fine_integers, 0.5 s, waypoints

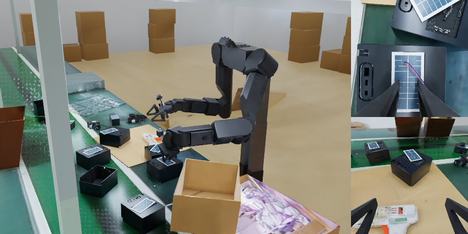R 444 -230 142, 94 -1 -34, 0 -100 2, 99. L 493 215 88, 10 -41 -91, -95 -32 4, 26. Camera 971 1695 867, -31 -89 -34, -94 33 0
44423,-23026,14202,25590,144,17979,9922,49292,21484,8816,22986,-16324,4648,2629

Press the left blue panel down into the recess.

44521,-22926,14400,25590,144,17979,9909,48362,22543,8622,23233,-16029,4689,2736
